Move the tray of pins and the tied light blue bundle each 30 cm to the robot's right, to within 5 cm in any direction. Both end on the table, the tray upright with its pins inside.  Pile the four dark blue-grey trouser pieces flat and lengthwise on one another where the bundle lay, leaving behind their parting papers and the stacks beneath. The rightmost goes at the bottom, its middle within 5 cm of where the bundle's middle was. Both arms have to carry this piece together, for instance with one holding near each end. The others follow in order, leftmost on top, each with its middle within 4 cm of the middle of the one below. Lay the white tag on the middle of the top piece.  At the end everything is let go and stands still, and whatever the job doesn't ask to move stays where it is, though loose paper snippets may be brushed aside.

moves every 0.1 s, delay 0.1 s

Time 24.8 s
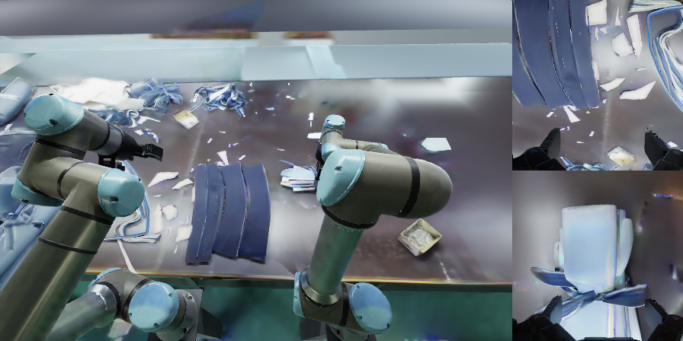C549 R575705419500600500476500403087 L413621369502587549400502501088

R502515504
R502515502
R501514501
R500513499
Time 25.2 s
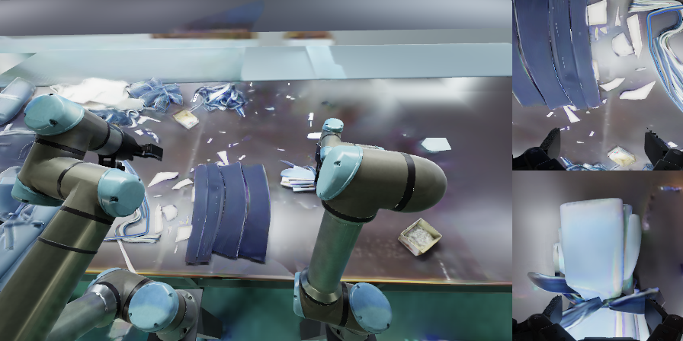C549 R575711421500600500473500404087 L413621369502587549400502501088

R500511500
R500510499
R500510500
R500509499
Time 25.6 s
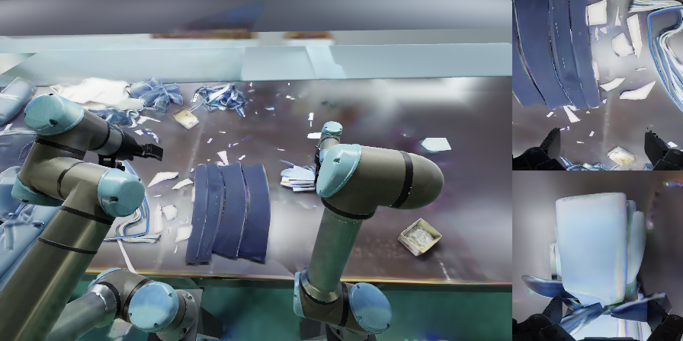C549 R575714421500600500473500404087 L413621369502587549400502501088

R500508499
R500507499
R500507499
R500507500
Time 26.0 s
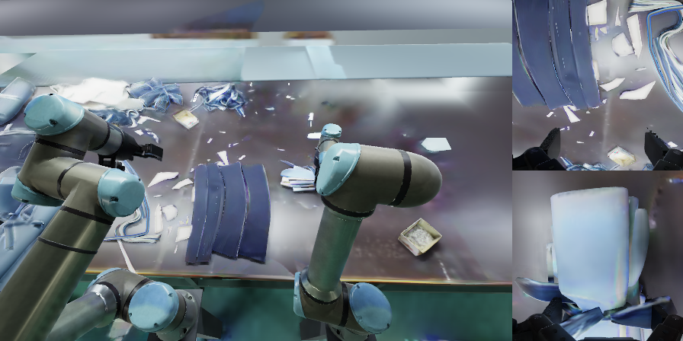C549 R575717421500600500473500404087 L413621369502587549400502501088

R500506499
R500505500
R500504499
R500505500
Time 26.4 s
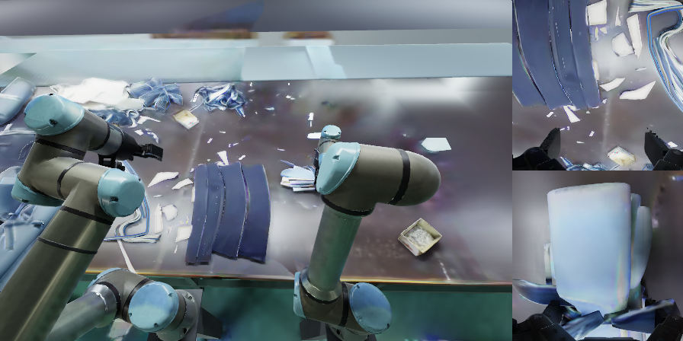C549 R575719421500600500473500404087 L413621369502587549400502501088

R500504500
R500504500
R500503499
R500504499
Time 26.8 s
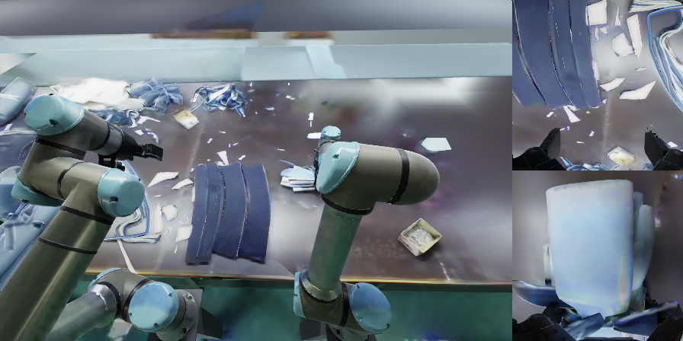C549 R575720421500600500473500404087 L413621369502587549400502501088

R500504499
R500504500
R500504499
R500504499
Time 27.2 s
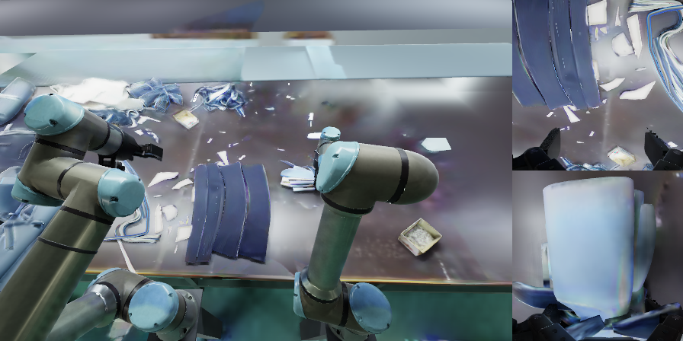C549 R575721421500600500473500404087 L413621369502587549400502501088

R500504499
R500504500
R500503500
hold
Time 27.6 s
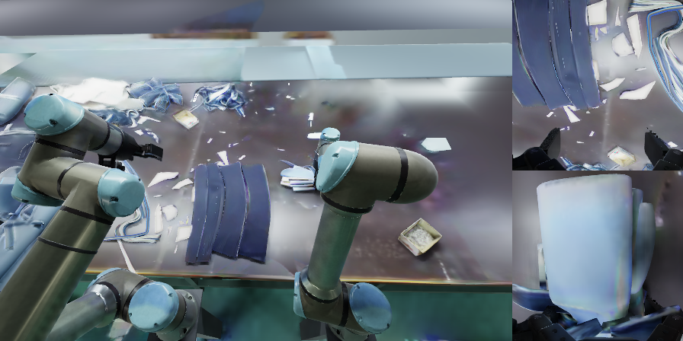C549 R575722421500600500473500404087 L413621369502587549400502501088

hold
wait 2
R500501500500501500460
R500500500500501500460
R500500499500500500460
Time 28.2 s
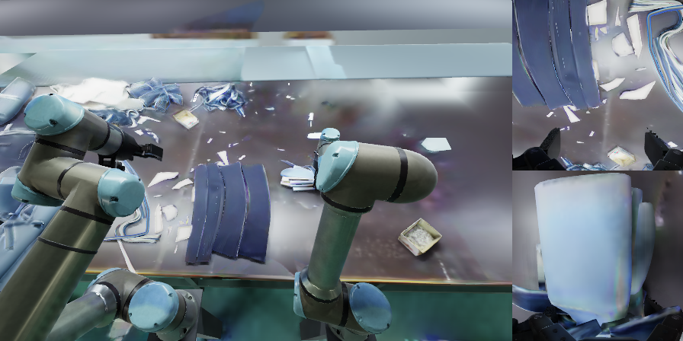C549 R575722421500600500473500404084 L413621369502587549400502501088

R500500499500500500460
R500500499500500500460
R500500499500500500460
hold
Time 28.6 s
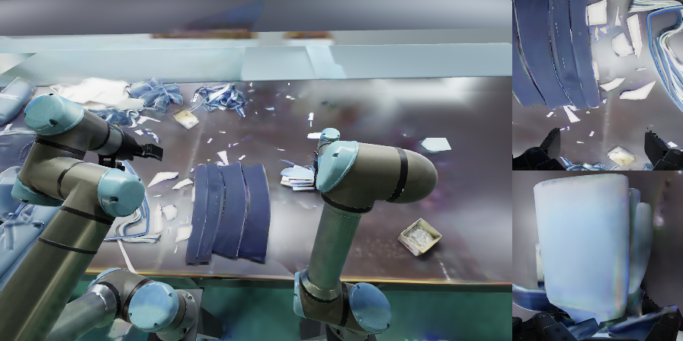C549 R575722421500600500473500404082 L413621369502587549400502501088

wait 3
R500494499
R500489499
R500484499
R501481502
R501480502
R501480501
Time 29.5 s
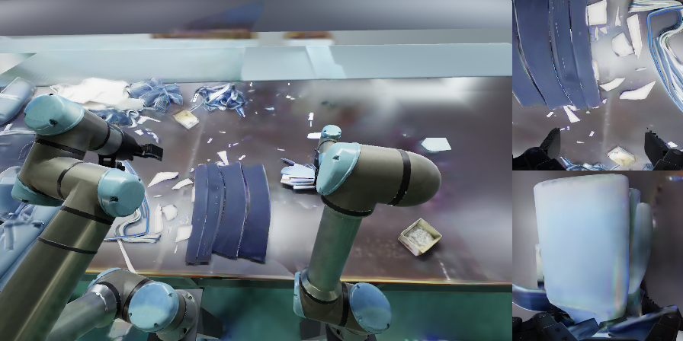C549 R575717420500600500473500404082 L413621369502587549400502501087

R500487501
R500493501
R500498501
hold
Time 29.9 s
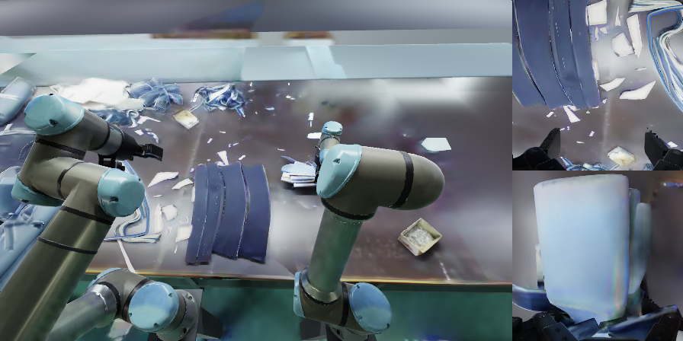C549 R575713420500600500473500404082 L413621369502587549400502501087

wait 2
R516499504
R558499511
R613500514
R655502507
R608502500
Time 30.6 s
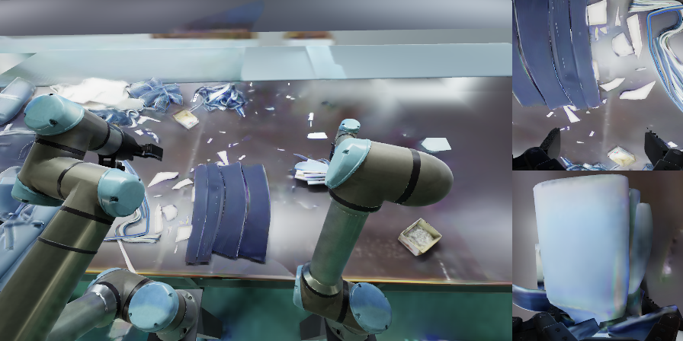C549 R601713424500600500473500404082 L413621369502587549400502501087

R607502490
R602503482
R607502479
R549503487
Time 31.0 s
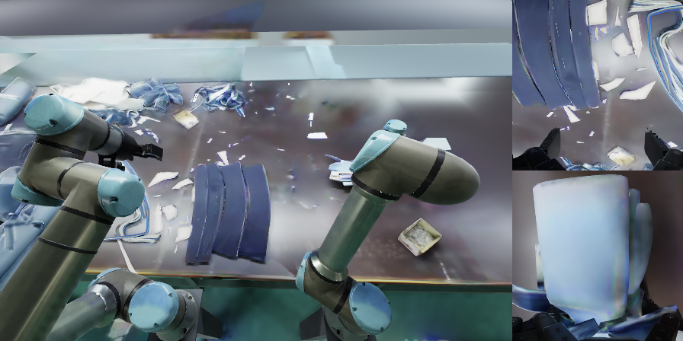C549 R643713421500600500473500404082 L413621369502587549400502501087

R511502496
hold
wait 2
R500507500
R500513500
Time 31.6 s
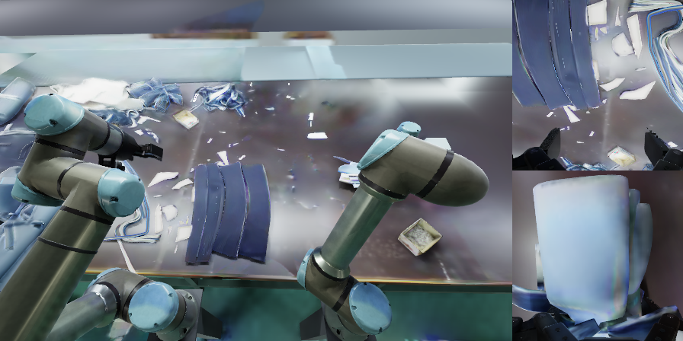C549 R650714419500600500473500404082 L413621369502587549400502501087

R500517500
R500517500
R500515500
R500510500500500500514
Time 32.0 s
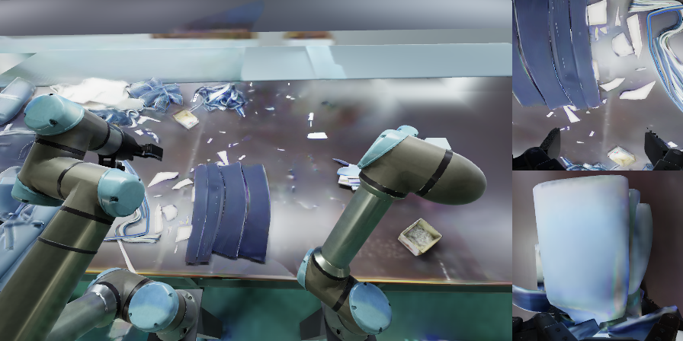C549 R650719419500600500473500404081 L413621369502587549400502501087

R500504500500500500507
R500501500500500500507
hold
hold
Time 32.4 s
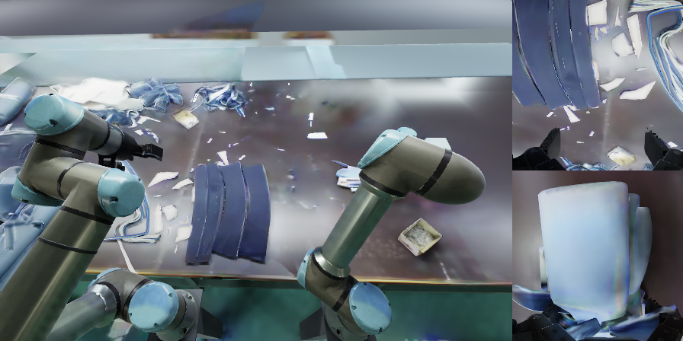C549 R650720419500600500473500404088 L413621369502587549400502501087

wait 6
R499494500
R500488500
R500482500
R501481501
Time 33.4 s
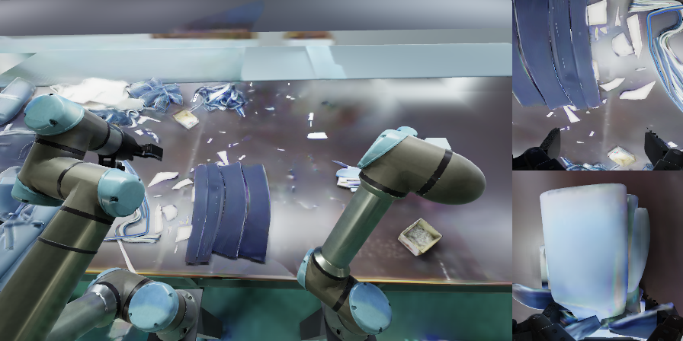C549 R650719419500600500473500404088 L413621369502587549400502501087

R500481500
R501481501
R501480501
R501485501
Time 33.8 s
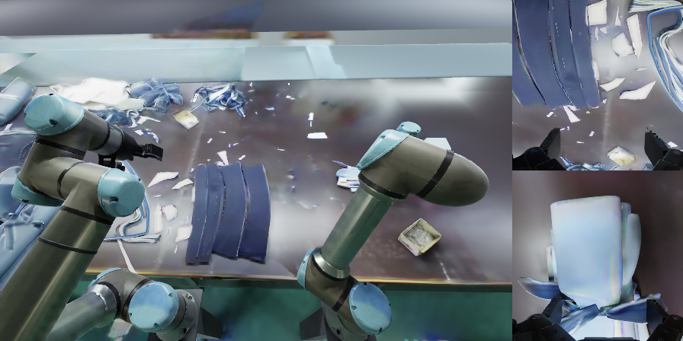C549 R650713419500600500473500404088 L413621369502587549400502501087

R500485500
R500484500
R501480501
R501481501
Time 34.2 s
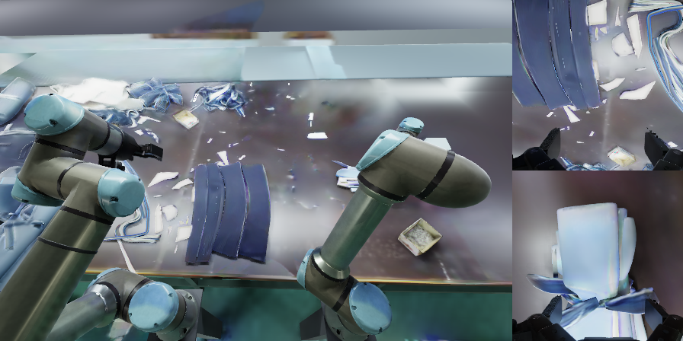C549 R650708419500600500473500404088 L413621369502587549400502501087

R501481501
R500481501
R501481501
R500485501
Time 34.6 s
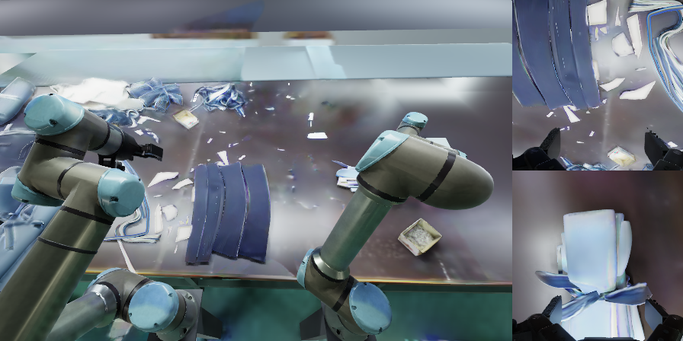C549 R650702419500600500473500404088 L413621369502587549400502501087

R500491500
R500496500
R500497500
R501498500
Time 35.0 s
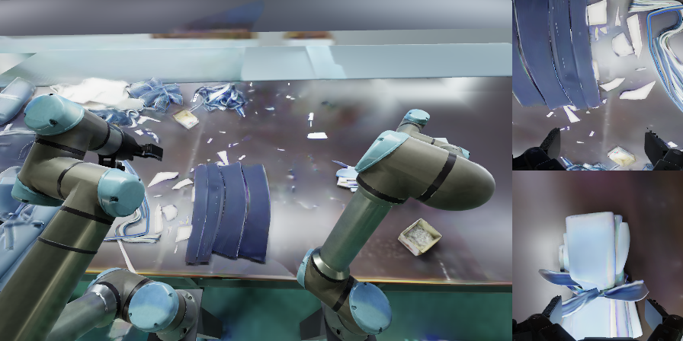C549 R650699419500600500473500404088 L413621369502587549400502501087

R501498500
R500498500
R500499500
R500499500
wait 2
L502500503500501500500
L508501511499504501500
L517503523498509503500
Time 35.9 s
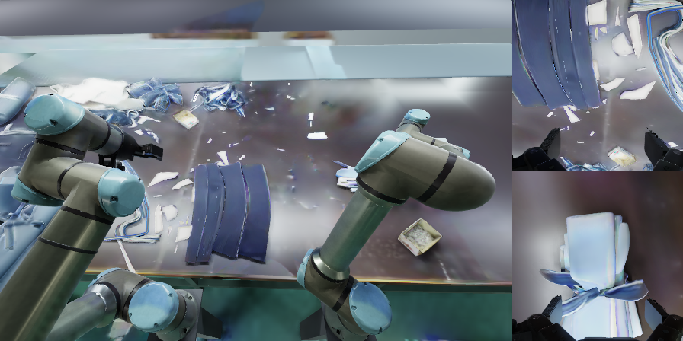C549 R650699419500600500473500404088 L413621370502587549400501502087

L526505536496514504500
L535510547495518505500
L543515557494521505500
L551524565494525506500
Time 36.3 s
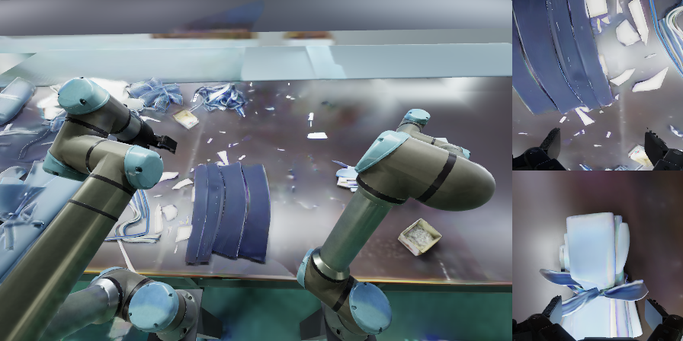C549 R650699419500600500473500404088 L423624383506590544402497520087

L558532571494528506500
L563543574494530506500
L567553574494531505500
L569564572494532505500
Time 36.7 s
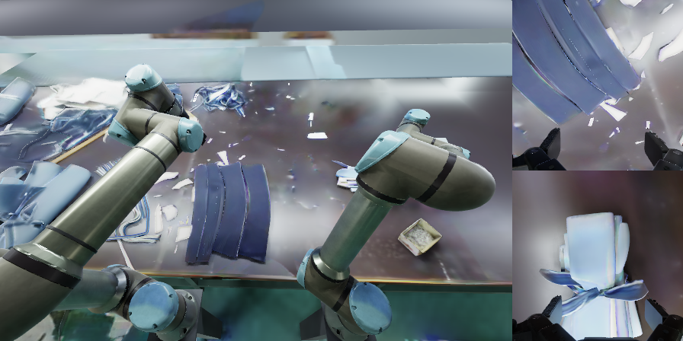C549 R650699419500600500473500404088 L443636409513593534415493553087

L571573568494532504500
L570581562495532503500
L567587555495531502500
L563590546496530501500
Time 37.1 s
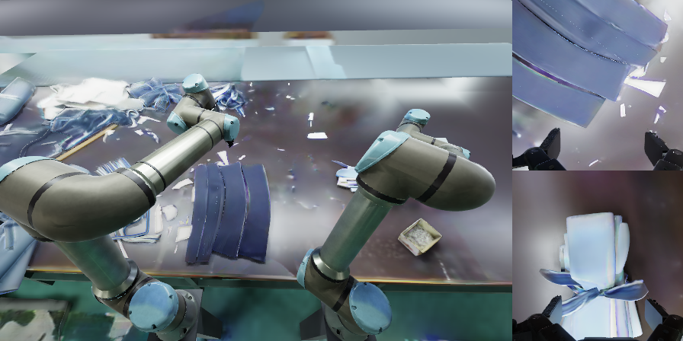C549 R650699419500600500473500404088 L468663433519596520443494582087

L557590538496527500500
L550586528497524499500
L542578521497521499500
L534565514498517500500
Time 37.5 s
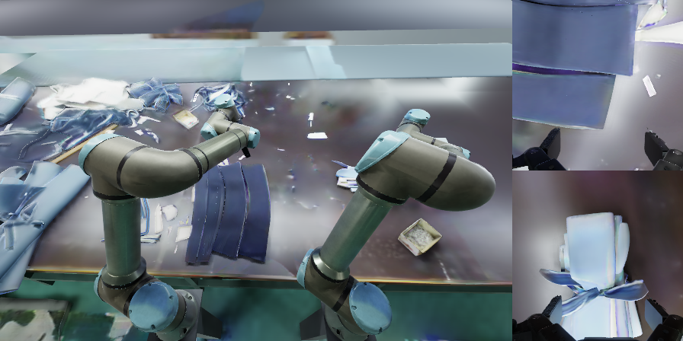C549 R650699419500600500473500404088 L488695447524597508474498596087

L525550509499513500500
L515531505499508500500
L507514502500503499500
L502504501
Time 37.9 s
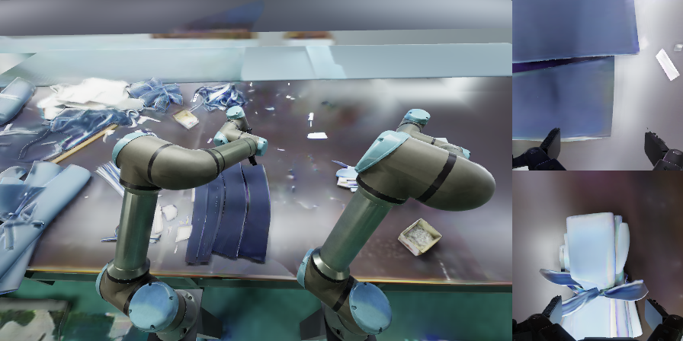C549 R650699419500600500473500404088 L496711450525597503489500599087

hold
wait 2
R493500502
R473499505
R441498508502500500500
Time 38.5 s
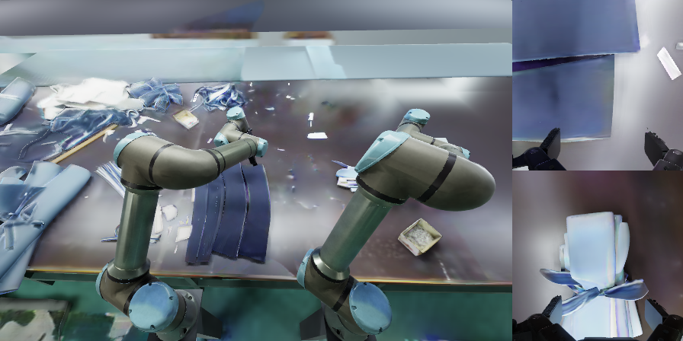C549 R649699419500600500473500404088 L497712450526597503488500599087

R409498507503500501500
R382498502504500502500
R362499492504500502500
R348500477504501503500
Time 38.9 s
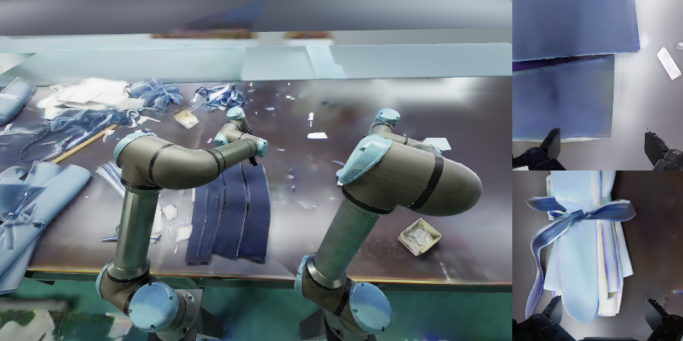C549 R615698420498600504472503404088 L497712450526597503488500599087

R400501480503501502500
R398502467503500503500
R385505449503500504500
R397505452502500504500
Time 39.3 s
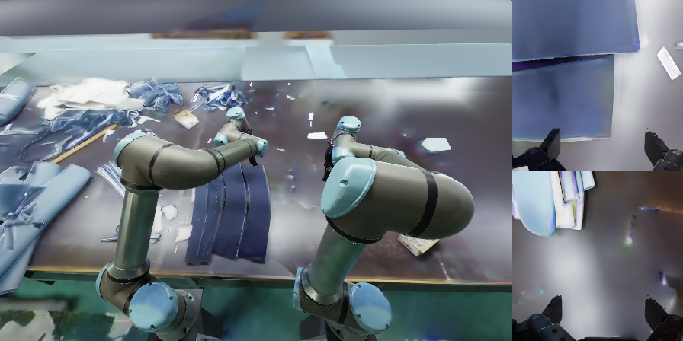C549 R573698410495600508472506404088 L497712450526597503488500599087

R406506442502500504500
R403510424502500505500
R413509431501499505500
R428510426500500505500
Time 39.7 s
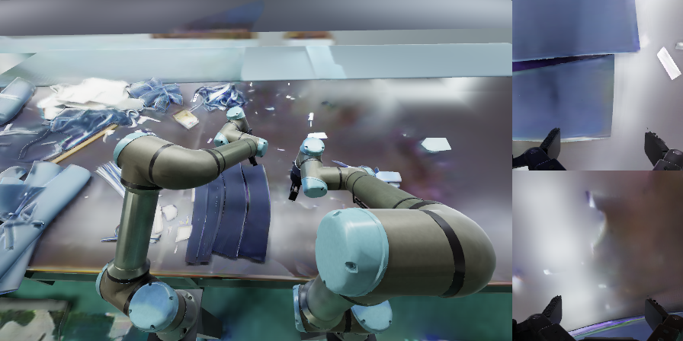C549 R535701386489599510471507404088 L497712450526597503488500599087

R432513414500500506500
R418519379500500508500
R440518387499499507500
R458518398498499506500
